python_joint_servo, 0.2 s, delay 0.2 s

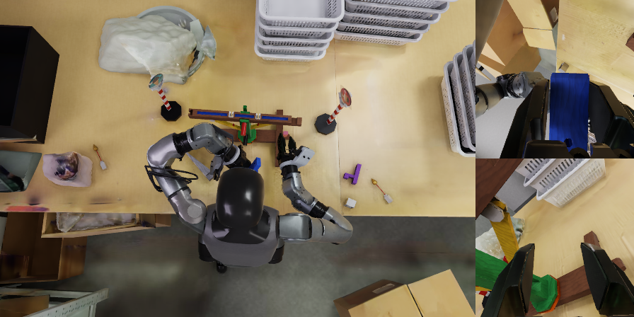R joints -15 -53 40 -41 73 -25 -41, 294 -116 162, 97 16 -19, 0 -76 -65, 39. L joints -102 57 -58 -14 64 -77 15, 162 -10 210, -31 -63 -72, 88 9 -46, 30. Camera -48 9 1340, 21 2 -98, 10 -100 0
right.servo_j([-0.261, -0.922, 0.705, -0.710, 1.269, -0.436, -0.721])
right.gripper.move(0.039)
left.servo_j([-1.772, 0.996, -1.014, -0.242, 1.114, -1.337, 0.269])
left.gripper.move(0.030)

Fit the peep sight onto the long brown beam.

right.servo_j([-0.118, -1.170, 0.645, -0.741, 1.434, -0.487, -0.283])
right.gripper.move(0.048)
left.servo_j([-1.772, 0.996, -1.011, -0.242, 1.114, -1.336, 0.271])
left.gripper.move(0.000)
